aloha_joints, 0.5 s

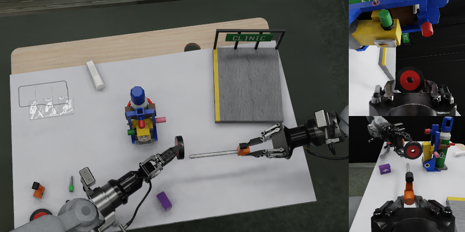R joints -4 25 -60 76 52 23 -61, 424 -201 82, 1 87 -49, 100 -2 0, 21. L joints 12 -39 70 -97 -137 -3 33, 441 -27 117, 48 -88 -6, -7 -11 99, 60. Camera 107 29 1270, 35 -5 -94, -14 -99 0
[0.213, -0.686, 1.230, -1.690, -2.386, -0.051, 0.579, 0.68, -0.073, 0.429, -1.052, 1.322, 0.903, 0.402, -1.065, 0.24]

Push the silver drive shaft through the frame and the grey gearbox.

[0.272, -0.712, 1.187, -1.639, -2.426, 0.002, 0.631, 0.21, -0.037, 0.441, -1.033, 1.308, 0.911, 0.364, -1.109, 0.00]
